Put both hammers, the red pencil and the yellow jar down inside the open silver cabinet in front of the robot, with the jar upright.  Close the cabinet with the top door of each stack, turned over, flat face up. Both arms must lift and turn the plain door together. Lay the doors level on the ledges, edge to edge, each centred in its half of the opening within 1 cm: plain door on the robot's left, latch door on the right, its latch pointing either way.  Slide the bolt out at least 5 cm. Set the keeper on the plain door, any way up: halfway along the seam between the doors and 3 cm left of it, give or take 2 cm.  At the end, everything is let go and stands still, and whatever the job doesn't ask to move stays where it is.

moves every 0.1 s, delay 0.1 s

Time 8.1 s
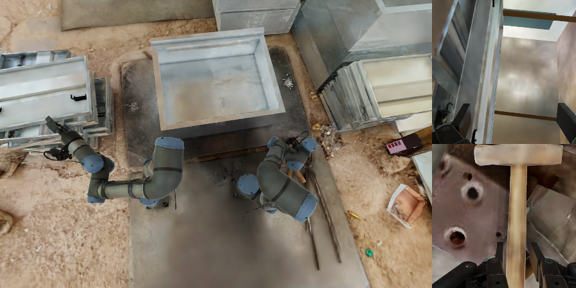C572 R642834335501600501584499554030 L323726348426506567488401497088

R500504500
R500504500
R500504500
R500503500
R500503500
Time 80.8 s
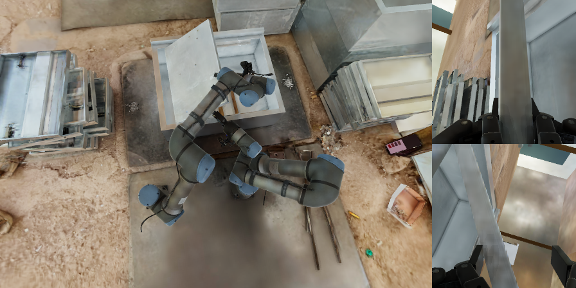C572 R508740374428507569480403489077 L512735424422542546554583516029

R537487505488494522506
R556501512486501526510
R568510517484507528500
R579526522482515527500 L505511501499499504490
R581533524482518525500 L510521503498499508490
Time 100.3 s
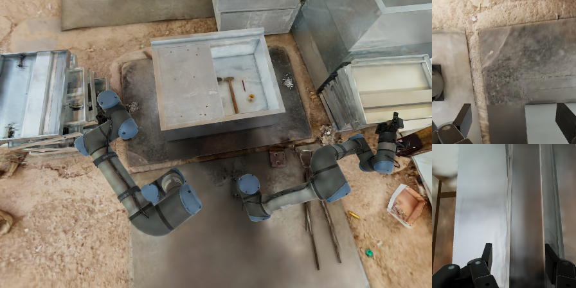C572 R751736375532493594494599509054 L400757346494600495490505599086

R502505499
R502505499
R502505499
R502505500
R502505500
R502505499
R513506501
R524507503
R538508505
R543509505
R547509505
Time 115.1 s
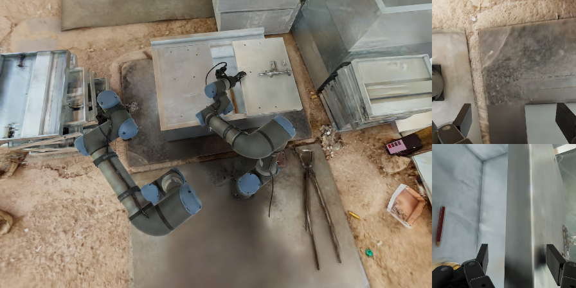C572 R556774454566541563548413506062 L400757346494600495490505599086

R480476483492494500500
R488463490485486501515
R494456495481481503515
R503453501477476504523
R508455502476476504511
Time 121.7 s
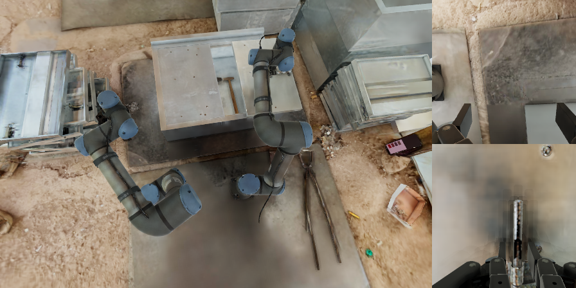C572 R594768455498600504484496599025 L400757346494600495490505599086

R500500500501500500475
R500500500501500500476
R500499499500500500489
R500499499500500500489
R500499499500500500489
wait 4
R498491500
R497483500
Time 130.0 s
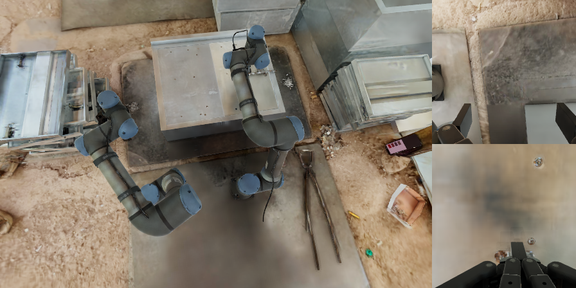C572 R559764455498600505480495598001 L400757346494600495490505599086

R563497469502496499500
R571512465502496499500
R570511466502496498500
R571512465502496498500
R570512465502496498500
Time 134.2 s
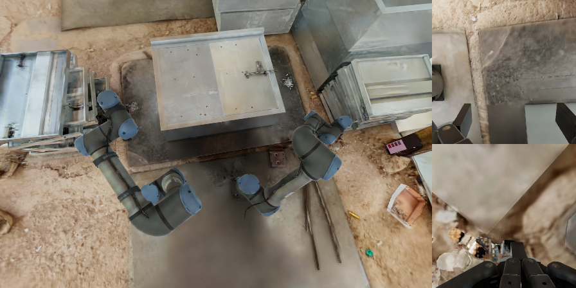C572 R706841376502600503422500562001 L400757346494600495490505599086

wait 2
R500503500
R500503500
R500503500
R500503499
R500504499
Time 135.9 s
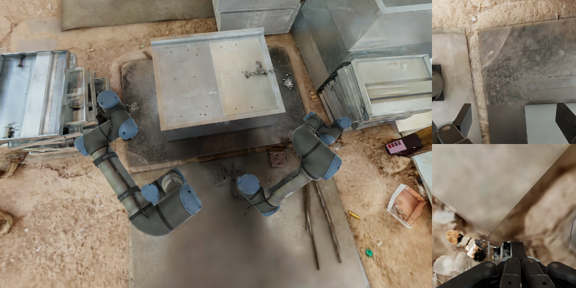C572 R706843376502600503422500562001 L400757346494600495490505599086

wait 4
R500501500
R500502500
R496502502500498500500
R493502504501495499500
R491502503500489500500
R492501501500484500500
R492501499499479501500
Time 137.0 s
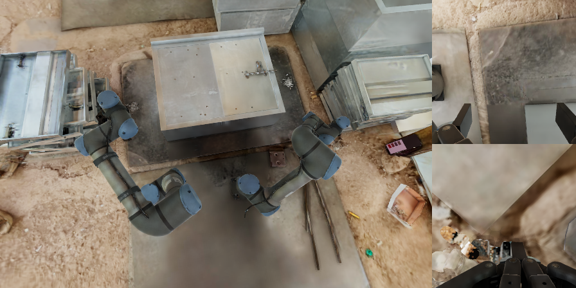C572 R705844377503600504417500555001 L400757346494600495490505599086

R493501499500478500500
R494501498500481501500
R495501498500486500500
R497501499500492501500
R498501499500497500500
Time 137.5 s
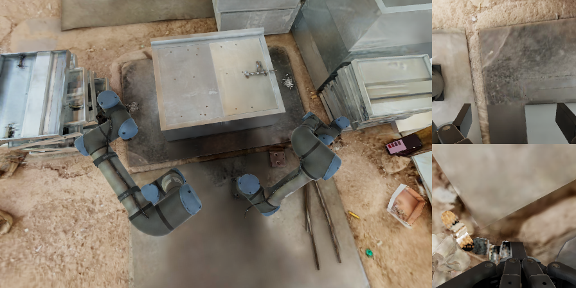C572 R703843377502600504404500529001 L400757346494600495490505599086

R499489499
R499477499
R500475499500508500514
R502482500500516500505
R504492499500527501512
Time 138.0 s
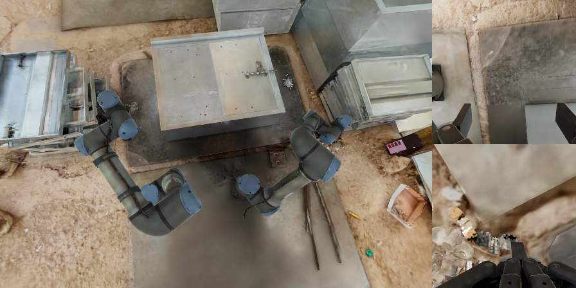C572 R703837376501600504407500537012 L400757346494600495490505599086

R505494500499533501500
R506495499499541501516
R505496498499544501511
R505496498500546501520
R506497498499547501510
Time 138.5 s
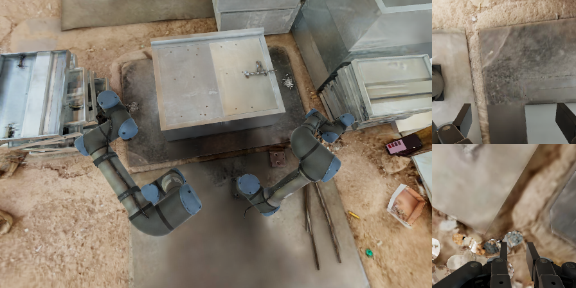C572 R705835376502600502439499579022 L400757346494600495490505599086

R506496498499546501519
R506497498499544501510
R505497498500537501515
R505498499500532501508
R503498499500523501508
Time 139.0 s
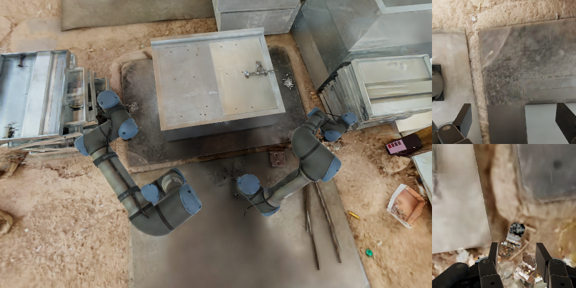C572 R707833375501600500506500600047 L400757346494600495490505599086

R502499499500517501500
R501500499500508500500
hold
hold
hold
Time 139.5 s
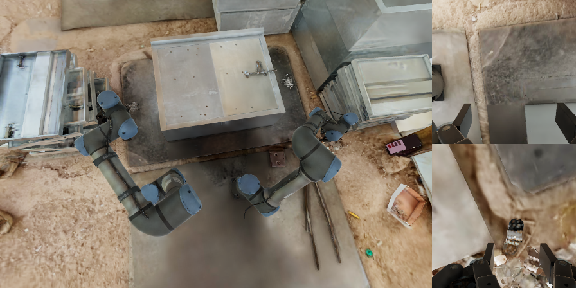C572 R708833375500600500521500598050 L400757346494600495490505599086

hold
R493505502500500501483
R488511504500500501483
R489516504500500501482
R494517503
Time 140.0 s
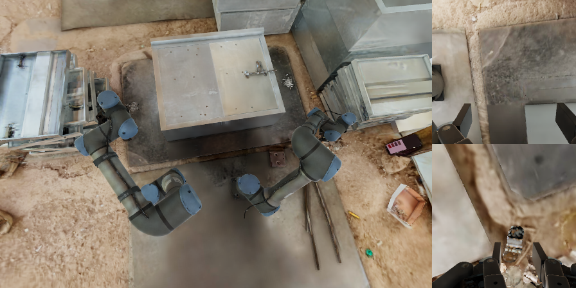C572 R705835376500600500521500598034 L400757346494600495490505599086

R499517501
R499515501
R500513500
R500512500
R500508500
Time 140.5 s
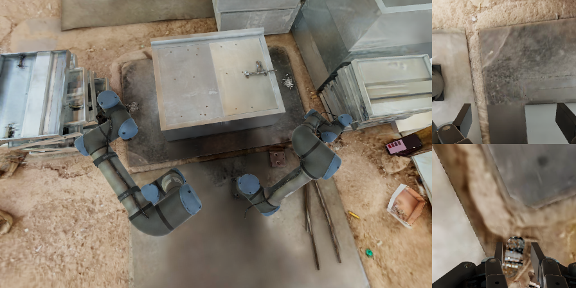C572 R705842376500600500521500598032 L400757346494600495490505599086

R500504500
R499501499500500500468
R499501499500500500468
R500500500500500500469
R500499500500500500478
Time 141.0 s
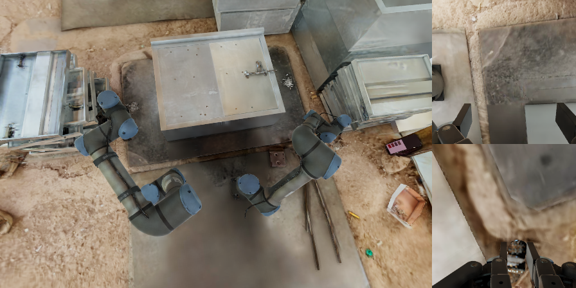C572 R705843376500600500521500598022 L400757346494600495490505599086

R500499500500500500478
R500500500500500500478
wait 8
R498492501
R496484501
R489465500
R484452499
R474438502500502500490
R467433505500504501490
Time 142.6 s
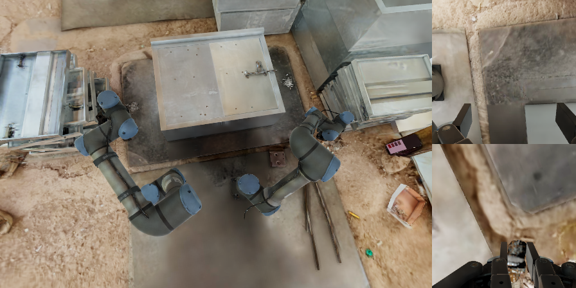C572 R700828376500600500521500598022 L400757346494600495490505599086

R457434513500508501490
R452437518501510501490
R448441523501513500490
R448441522501513500490
R447442523501513501490
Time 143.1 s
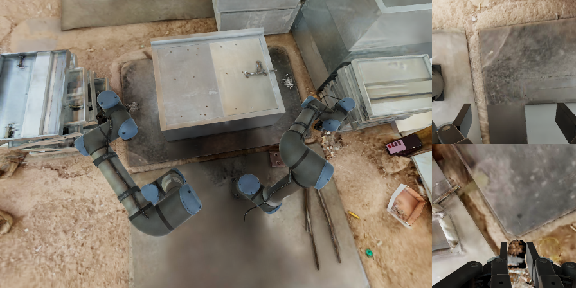C572 R678800384499600500537500593022 L400757346494600495490505599086

R448441523501513501490
R446443523501513501490
R445445523500513500490
R441450524501512500490
R439453526501512500490
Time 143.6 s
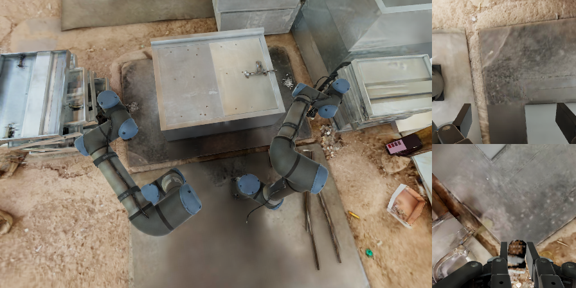C572 R657777393498600502553500585022 L400757346494600495490505599086

R435461526501511501490
R432465528500510501490
R429474528500509501490
R427478528500508500490
R427486527501507500490
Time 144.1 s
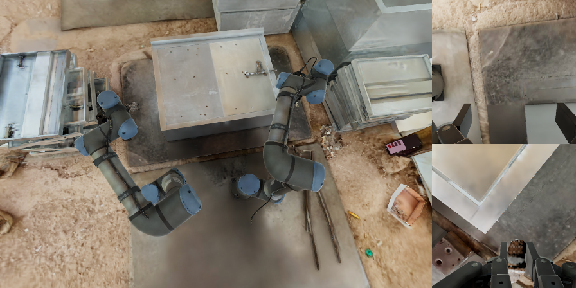C572 R623760407498600503567499574022 L400757346494600495490505599086

R425490528501506500490
R425495528501506500490
R424498529500506500490
R425499529500505500490
R425500529500505500490
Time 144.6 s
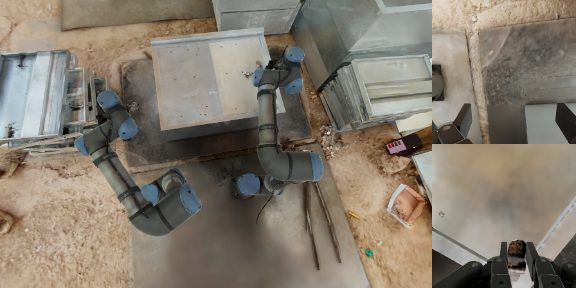C572 R589757419498600504573499568022 L400757346494600495490505599086

R425500528500505500490
R425500529500506500490
R425499529500505501490
R425500529500505500490
R425500528500505500490
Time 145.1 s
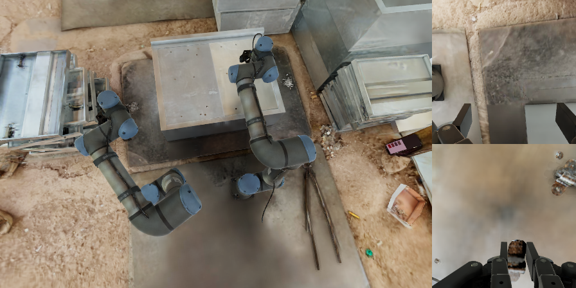C572 R559757431498600504578499562022 L400757346494600495490505599086

R424500529500505500490
R425500528500505500490
R424500528500505500490
R425501528500506500490
R426501528500505500490
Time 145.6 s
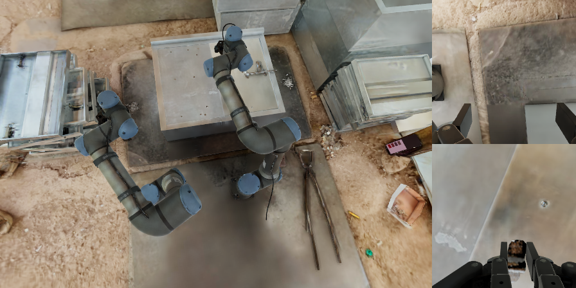C572 R521757445498600505583499555022 L400757346494600495490505599086

R445517521500504500490
R464532513
R487538505
R494531502
R500523500
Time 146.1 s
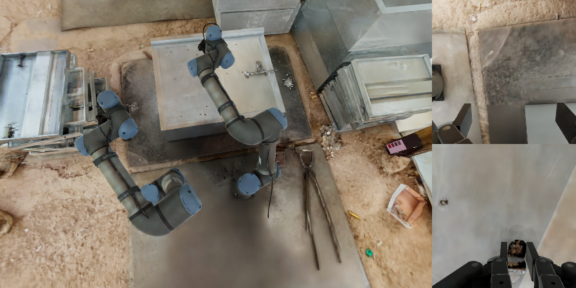C572 R505766450498600505585499552022 L400757346494600495490505599086

R500518500
R500510500
R501504500
hold
hold
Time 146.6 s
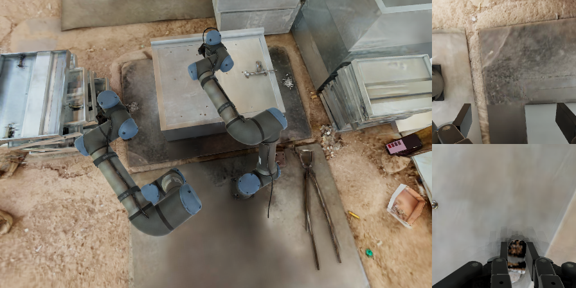C572 R505772451498600505585499552022 L400757346494600495490505599086

R501500499500501500518
R501500499500501500518
R500500500500500500518
R500500500500500500512
hold
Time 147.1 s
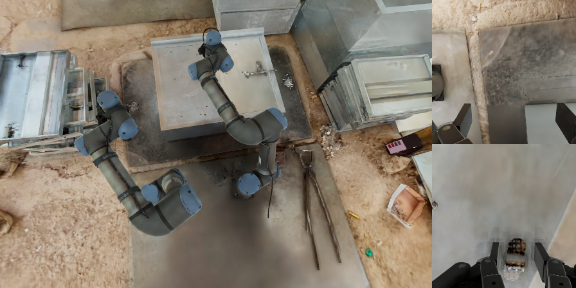C572 R505772450498600505586499552040 L400757346494600495490505599086

hold
hold
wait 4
R500485500
R500469500
R509449490
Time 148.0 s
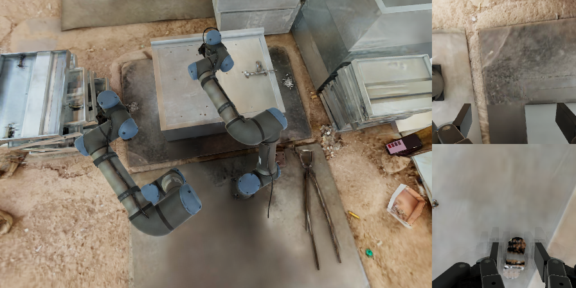C572 R505769450498600505586499552040 L400757346494600495490505599086

R518443479
R536454458500500500511
R545468447500500500511
R553482437500500500517
R552481438501499500507
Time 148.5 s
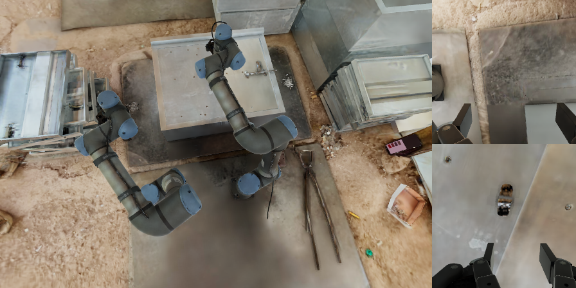C572 R520750433499600505586499551051 L400757346494600495490505599086

R553482437501499501513
R553482437500500501507
R553482438500500500514
R552483437500500500508
R553483437500500500514
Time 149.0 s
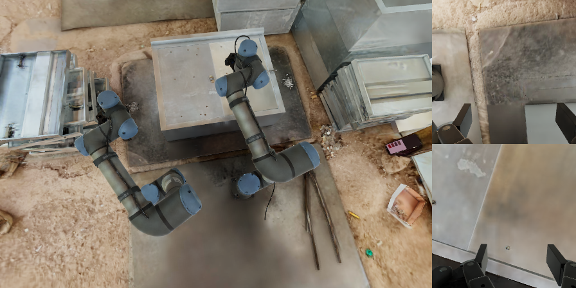C572 R544742404498600505585499552071 L400757346494600495490505599086

R553483437500500500507
R552483439500500500513
R550483440500500500507
R540487452500500500510
R530490463
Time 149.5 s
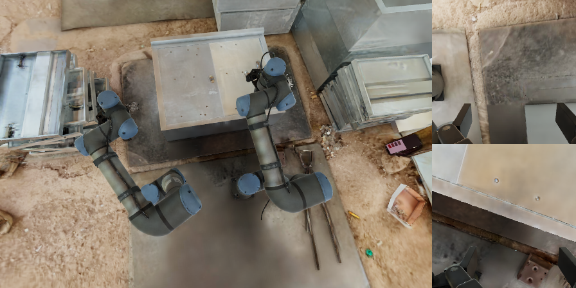C572 R565735380498600505586499552084 L400757346494600495490505599086

R515495482
R507498492
hold
hold
hold
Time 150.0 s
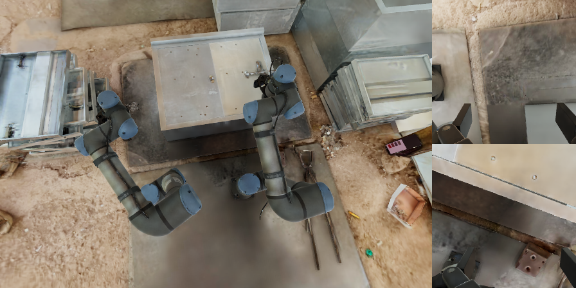C572 R571734373498600505586499552087 L400757346494600495490505599086

hold
hold
hold
hold
hold
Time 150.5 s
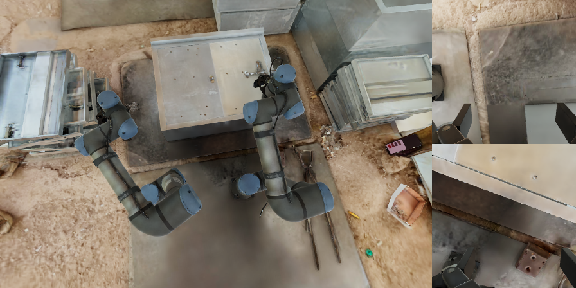C572 R571733373498600505586499552087 L400757346494600495490505599086

hold
hold
hold
hold
hold
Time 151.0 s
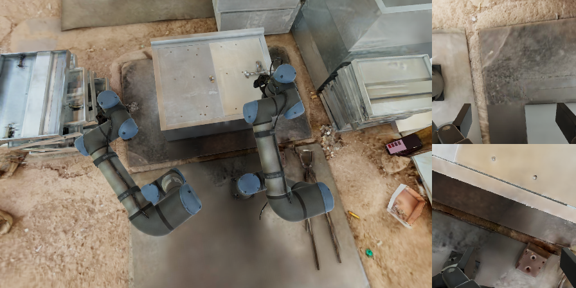C572 R571734373498600505586499552087 L400757346494600495490505599086

done
